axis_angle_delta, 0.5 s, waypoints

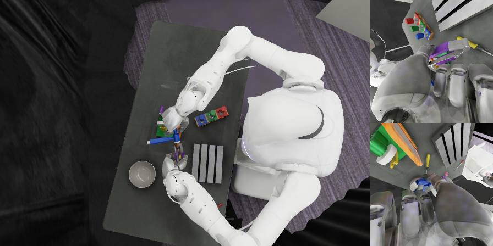R 466 43 208, -6 16 -98, -95 -31 1, 13, tips -47 -78 195, -46 -99 193, -28 -72 101, -7 -73 95, 13 -82 86. L 428 150 166, -38 -47 -79, 87 9 -48, 38, tips -49 68 196, -49 116 197, -26 75 101, -7 77 96, 12 80 85. Camera 393 244 1402, 3 -20 -98, -99 -14 0

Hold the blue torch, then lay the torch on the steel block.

right position: 0.0 0.1 0.0; rotation: 0.80 -0.03 0.60 0.1; gripper: 0.0; index: 0.0 0.0 0.0; middle: 0.0 0.0 0.0
left position: -0.6 1.6 -0.6; gripper: 0.0; middle: 0.0 0.0 0.0
